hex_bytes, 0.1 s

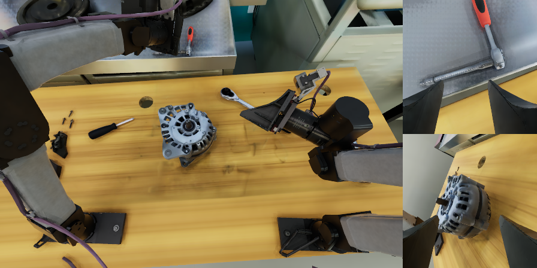R 115 411 241, -81 6 58, 35 84 41, 76. L -114 408 503, 22 58 79, 95 7 -32, 56. Camera 541, -2 91 41, 100 3 0

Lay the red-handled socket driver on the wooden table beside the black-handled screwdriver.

7EA7CB80082280387612A85786787783184E7C0527
